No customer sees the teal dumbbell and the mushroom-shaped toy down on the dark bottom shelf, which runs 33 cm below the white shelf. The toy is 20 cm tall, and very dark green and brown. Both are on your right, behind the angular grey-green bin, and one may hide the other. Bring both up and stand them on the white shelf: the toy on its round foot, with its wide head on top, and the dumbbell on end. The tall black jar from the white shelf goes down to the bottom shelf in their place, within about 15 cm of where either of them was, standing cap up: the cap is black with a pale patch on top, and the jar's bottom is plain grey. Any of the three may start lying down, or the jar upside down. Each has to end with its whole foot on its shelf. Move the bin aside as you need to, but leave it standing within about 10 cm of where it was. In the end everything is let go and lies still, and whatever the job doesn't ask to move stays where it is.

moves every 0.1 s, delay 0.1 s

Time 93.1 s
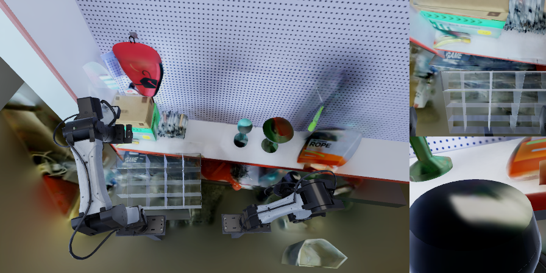C558 R608747341507524597598515489069 L418667357497587549600503502097

R514535498503500490490
R515537499503500491490
R510526498502501493490
R511524502501500494490
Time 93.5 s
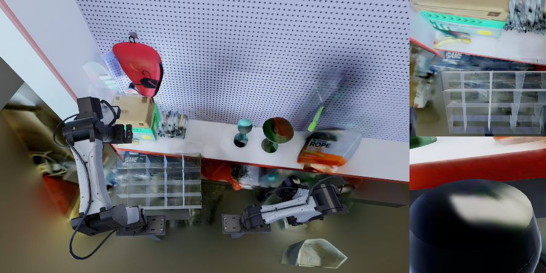C558 R613760341507521598599510491069 L418667357497587549600503502097

R513525507501500494490
R517535511501500496490
R510530509
R508526515500500500490
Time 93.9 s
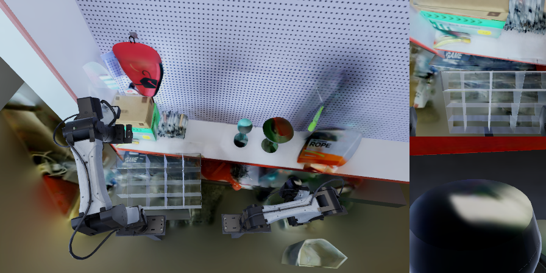C558 R618769344506518598600504493069 L418667357497587549600503502097

R511523521500500499490
R517527527
R512524521499502499490
R511523522498504500490
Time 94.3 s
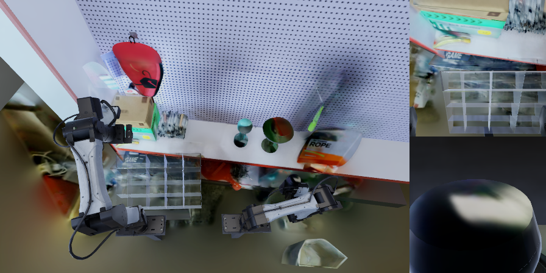C558 R622776351501515599600502499069 L418667357497587549600503502097

R513522525498505500490
R515523527498506500490
R512523527497506500490
R510521521497507500490
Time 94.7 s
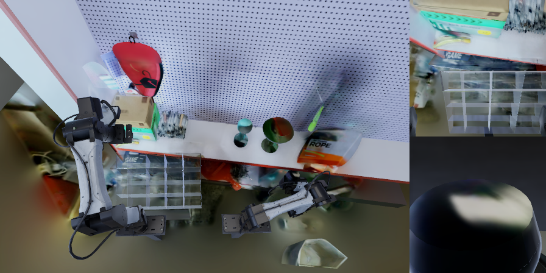C558 R625781361498514599600501502069 L418667357497587549600503502097

R510519516497508500490
R508515508497509500490
R507515505497509500490
R507515504498508500490
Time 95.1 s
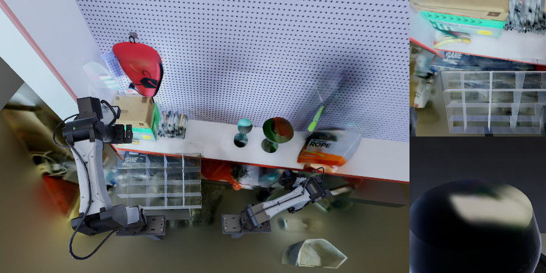C558 R626785367498515599600502502069 L418667357497587549600503502097

R507515505498508499490
R506514505498507499490
R505511502498507499490
R506511501498507498490
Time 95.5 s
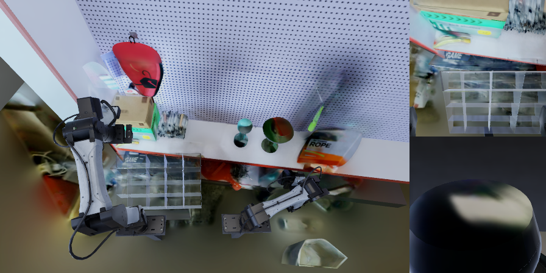C558 R627788369498515599600503502069 L418667357497587549600503502097

R506513499498508499490
R505516499498507499490
R504514499498507499490
R504511498498507499490
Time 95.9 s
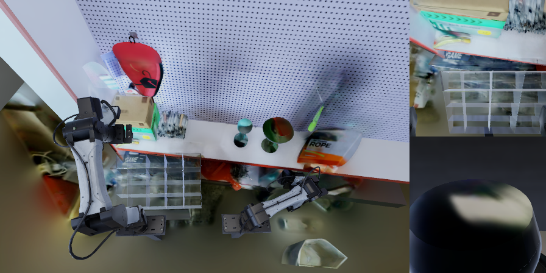C558 R627790370498515599600503501069 L418667357496587549600503502097

R505507498498507498490
R505506497498507498490
R505506497498507498490
R505506497498507498490
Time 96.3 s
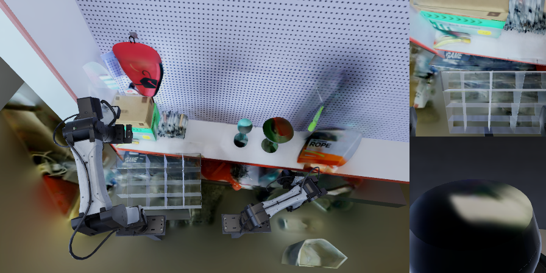C558 R627790370499516599600503501069 L418667357496587549600503502097

R504506497498506498490
R502505497499504499529
R500504498499503500529
R500502499500501500525
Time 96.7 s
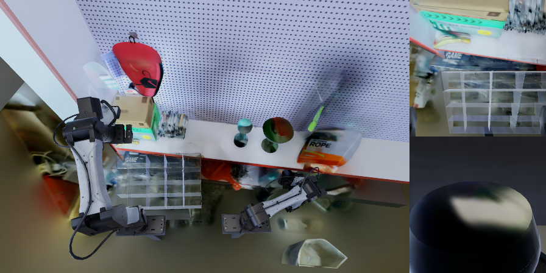C558 R629791370503516599600501496083 L418667357496587549600503502097

R498504499
R497505499499500503500
R497505499499500503500
R498504499
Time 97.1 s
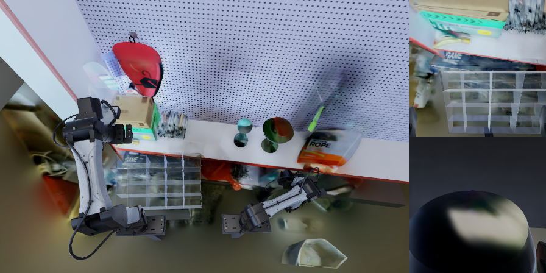C558 R629791370505516599600500495096 L418667357496587549600503502097

R498503499
R499502500
R499502500
hold
hold
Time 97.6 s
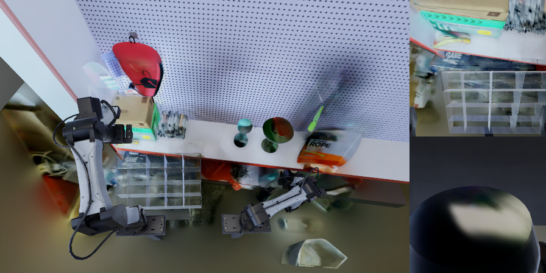C558 R629792370504516599600501495096 L418667357496587549600503502097

hold
hold
hold
R500498488
R499496477
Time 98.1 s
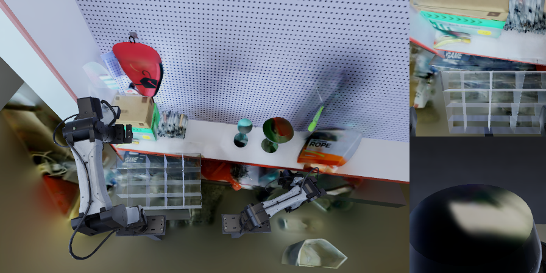C558 R628792369504517598600502495096 L418667357496587549600503502097

R499494466
R503489461
R506482460501499495500
R507476461501498494500
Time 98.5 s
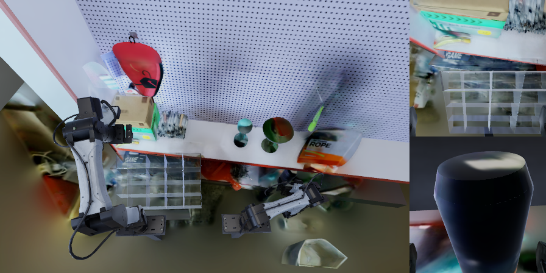C558 R625795359506520598599509492096 L418667357496587549600503502097

R509473469502498493500
R514469469500501495460
R513468468498504499460
R512467468496505501471
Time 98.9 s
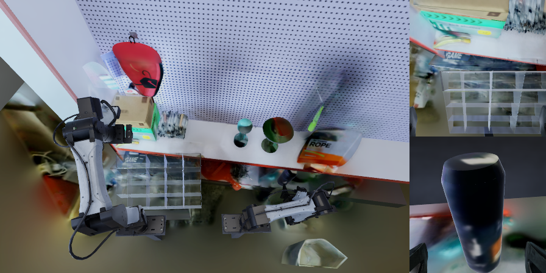C558 R626791347509522597599509488068 L418667357496587549600503502097

R517464467494509503492
R519464466491511506500
R518466464489514508500
R519468462487516510500
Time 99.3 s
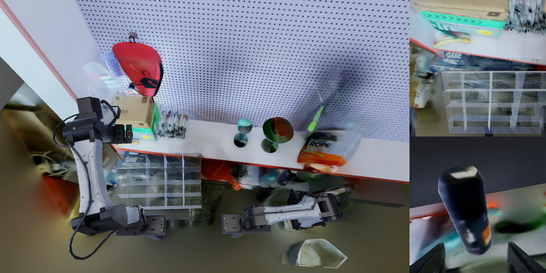C558 R629781336517529594596516477050 L418667357496587549600503502097

R517472460486517511500
R514474459486517513500
R512475457486518513500
R509476456486518513500
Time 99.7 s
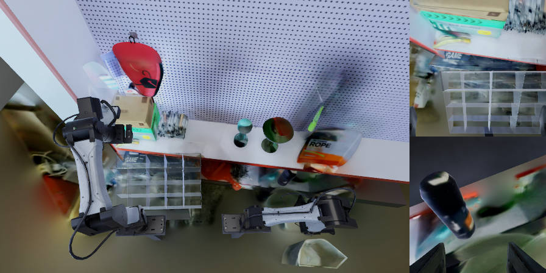C558 R634772325529543585588523458050 L418667357496587549600503502097

R506477455486518514500
R504478455486519515500
R502484467490514511500
R499486466490514512500
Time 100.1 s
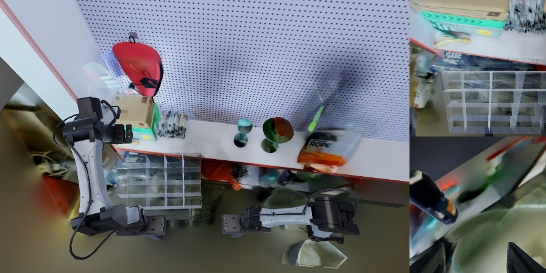C558 R637765311538557573576525440050 L418667357496587549600503502097

R497486463490515513500
R498486469492512510500
R500483464491514509500
R499484461490515510500
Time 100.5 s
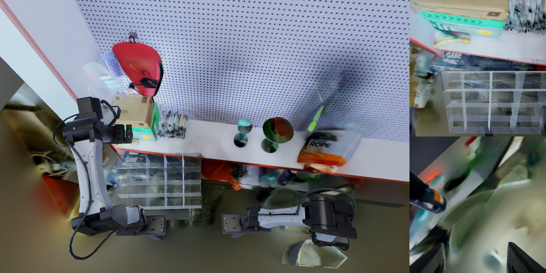C558 R636763302540568562564528428050 L418667357496587549600503502097

R499486468492512508500
R501484462491513508500
R502484458490514508500
R502485464491512507500
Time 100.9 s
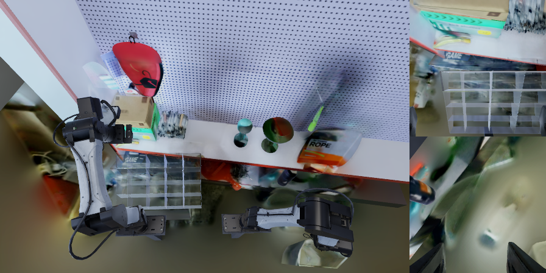C558 R634762293538577551551528419050 L418667357496587549600503502097

R501485460491513507500
R499487458490514508500
R500487464492512507500
R499487459490513507500
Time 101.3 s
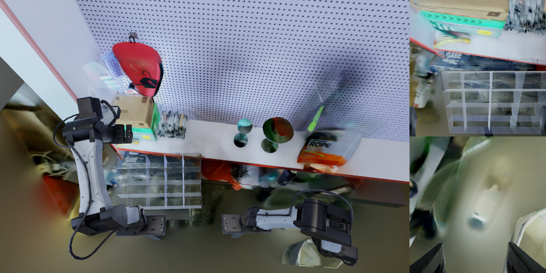C558 R632761282536584540537526411050 L418667357496587549600503502097

R498488456490514508500
R499488462491512506500
R497488457490513507500
R495490456490514509500
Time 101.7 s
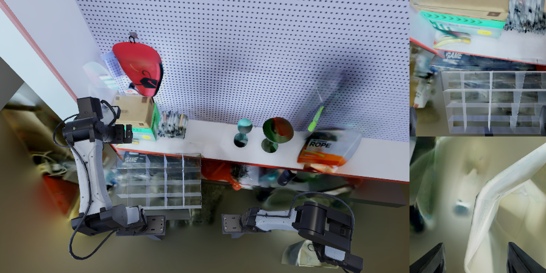C558 R630762271532590529523522405050 L418667357496587549600503502097

R496490461491512507500
R495491461491512507500
R493494466492510508500
R493495469493509508500
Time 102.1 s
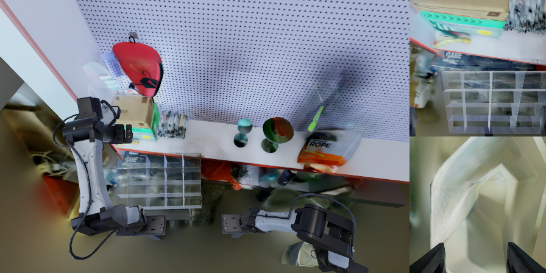C558 R629761260527595517510515402050 L418667357496587549600503502097

R494496471494509507500
R494497479496507505500
R494498482497506504500
R496497484497505504500
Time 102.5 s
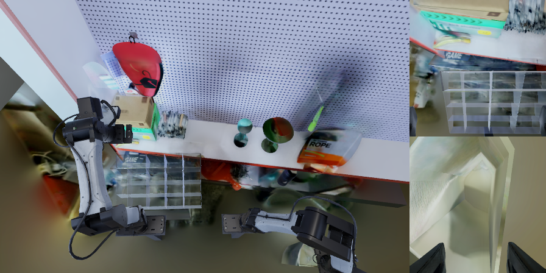C558 R627761253522597510502510401050 L418667357496587549600503502097

R498496484497504503500
R499495484497504503500
R499495484497504502500
R498496484497504502500
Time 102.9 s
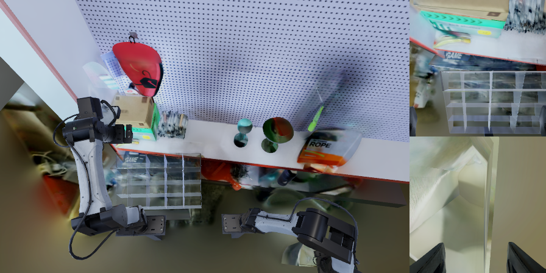C558 R626761250519598508498508400050 L418667357496587549600503502097

R498496486497504502500
R499496489498503502500
R501495491
R502494492
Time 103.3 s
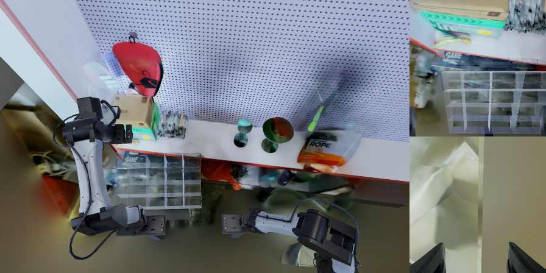C558 R625762248517598506495506400050 L418667357496587549600503502097

R501494493
R501494494
R501495495
R501496497
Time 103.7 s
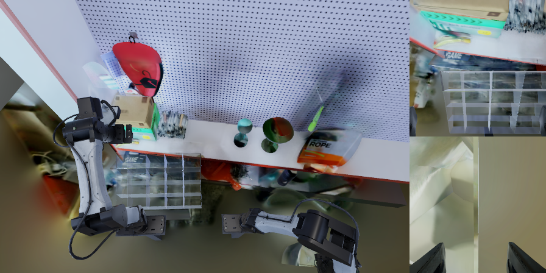C558 R625761247517598505494506400050 L418667357496587549600503502097

R501497498
R501497499
R501498499
R501498499
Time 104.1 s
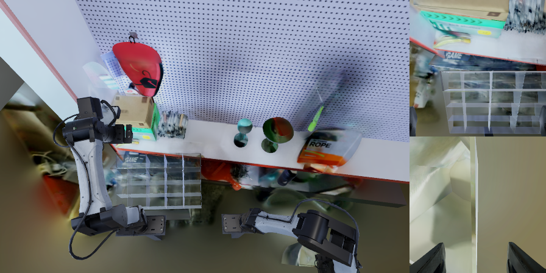C558 R625761246516599505494506400050 L418667357496587549600503502097

R501498499
R501498499
R502498499
R502498500
R502498500
R501498500
R501498500
R501498500
R501508501
R501518503500501499500
R500528505
R497539507
R494546509502502503500
R495547510502501503500
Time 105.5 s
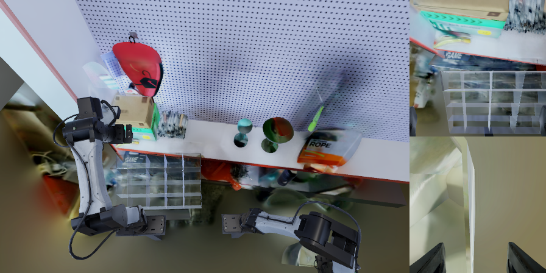C558 R626766245519598503493505400050 L418667357496587549600503502097

R499540508
R500535507
R499531506
R499528506
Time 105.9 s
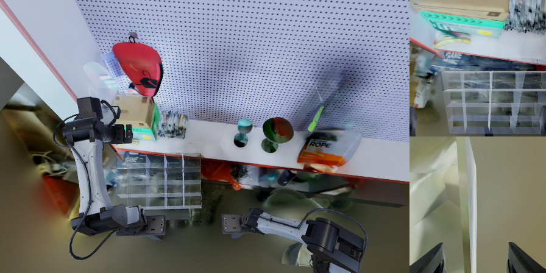C558 R626775246518598504492505400050 L418667357496587549600503503097

R498522506
R498516505
R498512505
R497512505
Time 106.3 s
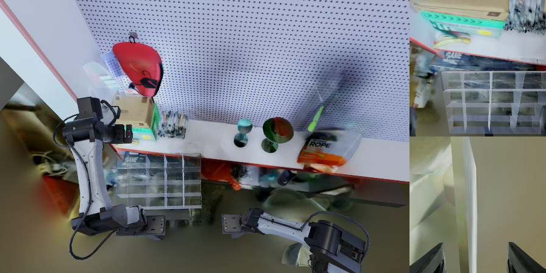C558 R627778247518598504492505400050 L418667357496587549600503503097

R496512505
R496512506
R495510505501500502460
R497506504501500501460
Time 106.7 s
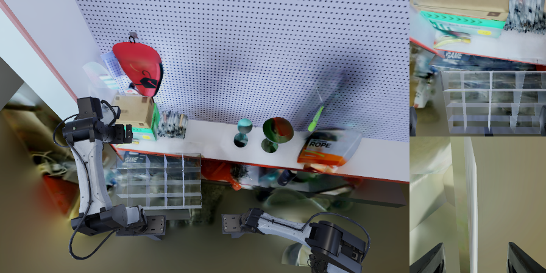C558 R627780247518598504492506400041 L418667357496587549600503503097

R498502501500500501468
R498501501500500501489
R498501501
R498501502
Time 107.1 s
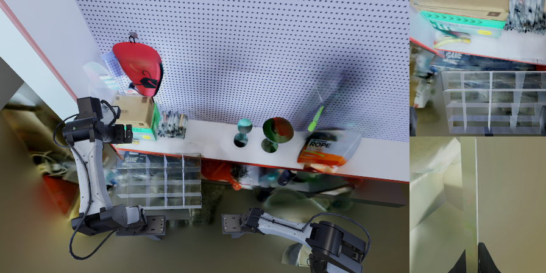C558 R627781247517598504492505400004 L418667357496587549600503503097

R498501502
R498495502
R498489501
R498484501
R499480501
R499480501
R501481500
R504483499
R506483498500500497496
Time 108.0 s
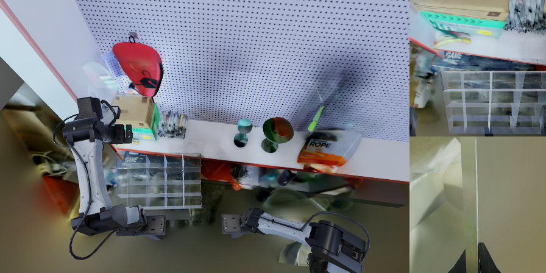C558 R625780248514599505492506401004 L418667357496587549600503503097

R506483498500500496496
R506483498500500496496
R507485498499500496496
R506490498499500496496
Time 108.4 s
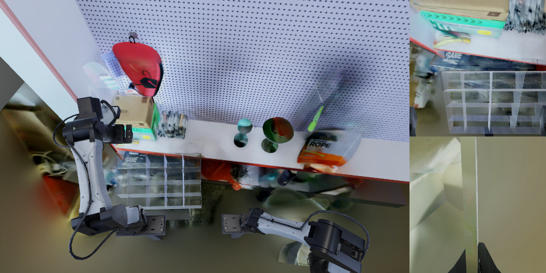C558 R625778248514599505492506401004 L418667357496587549600503503097

R504496499
hold
R501502501
R502501501
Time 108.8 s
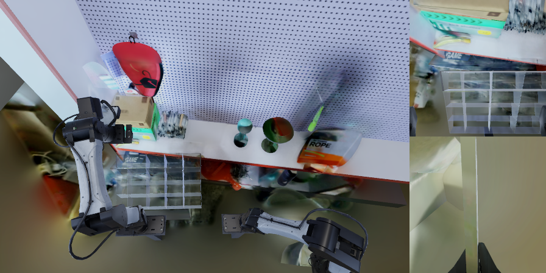C558 R625776248516599504492505400004 L418667357496587549600503503097

R502501500
R502501500
hold
hold
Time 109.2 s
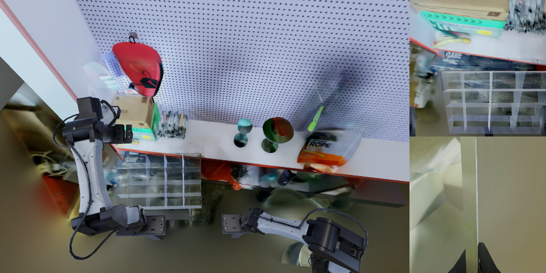C558 R626776248517599504492505400004 L418667357496587549600503503097

hold
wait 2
R496496511
R492492522
R488488534
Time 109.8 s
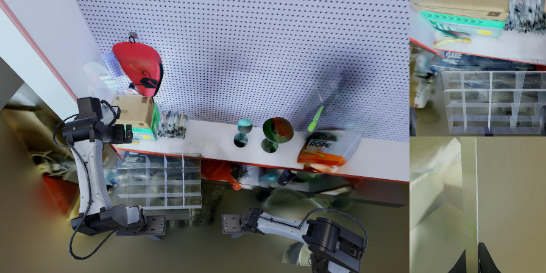C558 R625776249517598504492506401004 L418667357496587549600503503097

R488483540
R492483535
R492486532498503498496
R490489532498504498496
